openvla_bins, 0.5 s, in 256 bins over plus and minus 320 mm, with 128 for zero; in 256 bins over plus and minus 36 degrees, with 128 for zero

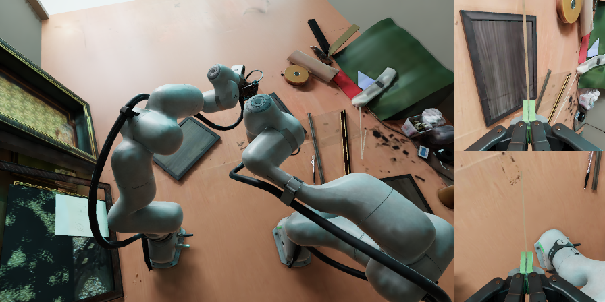R 140 34 891, 17 47 87, 99 -5 -17, 3. L 147 -289 1193, 58 8 81, 66 -63 -41, 3. Camera 1168, 2 -48 -88

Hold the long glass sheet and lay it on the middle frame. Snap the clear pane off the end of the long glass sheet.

131 127 128 130 117 100 0 123 140 145 135 137 122 0
